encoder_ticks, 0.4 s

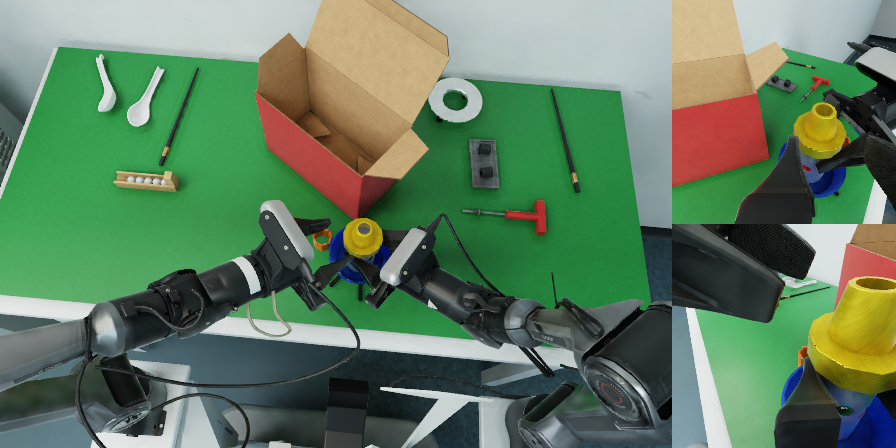R joints 40 93 -18 -20 -56 7, 236 -26 124, 53 81 -26, 84 -55 0, 46. L joints -53 68 -28 0 -14 3, 211 18 197, 54 -75 -39, -82 -57 -5, 56. Camera -30 1 861, 38 2 -93, 7 -100 0
2507,3101,1848,1819,1406,2133,46,1446,2822,1734,2049,1889,2079,56

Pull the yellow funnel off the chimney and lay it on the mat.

2506,3117,1858,1825,1434,2122,1,1426,2969,1664,1973,1802,2107,56
